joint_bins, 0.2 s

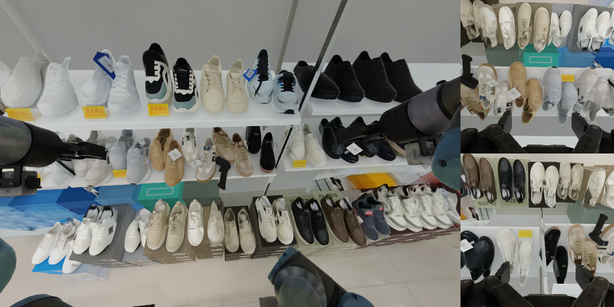R joints 44 -126 110 -96 -71 -41, 377 -378 474, 48 -1 -88, 1 100 -1, 88. L joints 67 -127 118 -111 -79 -20, 391 340 440, 52 0 -85, -1 100 0, 81. Camera 81 6 795, 64 -9 -76, -9 -100 4

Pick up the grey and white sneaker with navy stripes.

128 128 128 128 128 128 255 107 134 148 97 140 116 233
